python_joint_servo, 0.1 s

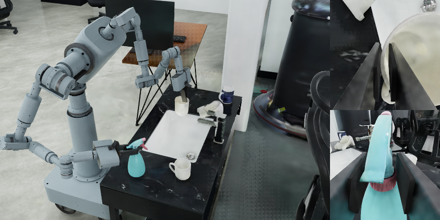R joints 108 -68 -57 -108 107 65 -76, 380 -395 171, 74 66 -13, 66 -75 -1, 30. L joints -146 -105 130 -120 8 131 -23, 442 199 97, 22 -5 -98, -23 -97 0, 8. Camera 922 -1472 1206, -28 78 -56, 94 34 0
right.servo_j([1.892, -1.187, -0.994, -1.889, 1.872, 1.138, -1.323])
right.gripper.move(0.030)
left.servo_j([-2.553, -1.825, 2.275, -2.101, 0.148, 2.279, -0.399])
left.gripper.move(0.008)

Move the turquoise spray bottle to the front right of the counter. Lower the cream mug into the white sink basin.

right.servo_j([1.902, -1.089, -0.968, -1.793, 1.984, 1.305, -1.381])
right.gripper.move(0.000)
left.servo_j([-2.567, -1.862, 2.411, -2.009, 0.119, 2.225, -0.529])
left.gripper.move(0.000)
